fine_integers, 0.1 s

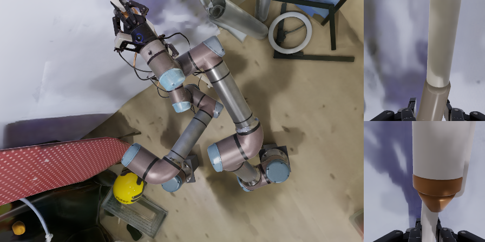R 778 90 1095, 91 39 12, -39 92 -1, 21. L 718 84 834, 97 10 23, -8 99 -9, 43. Camera 393 -252 1745, -3 31 -95, -20 -93 -30
77772,9023,109481,-3010,14276,3174,2053,71805,8393,83366,-1266,13304,119,4296

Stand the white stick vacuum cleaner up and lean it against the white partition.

78253,9030,109182,-2997,14286,3141,45,72116,8485,83118,-1291,13298,135,322
